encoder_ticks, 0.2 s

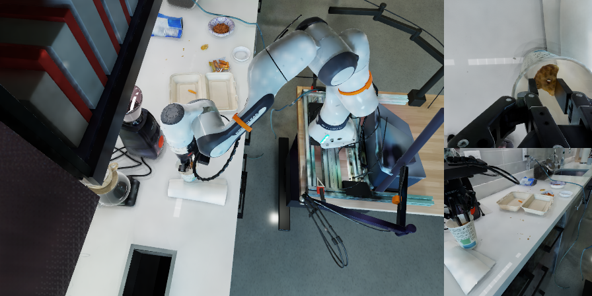R joints 27 24 0 -97 0 120 31, 585 306 110, -2 0 -100, 7 100 -1, 27. Camera 407 732 1114, 5 -45 -89, -100 -9 -1
2360,2322,2048,948,2051,3412,2396,27

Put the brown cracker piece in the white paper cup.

2363,2343,2049,947,2049,3447,2404,27
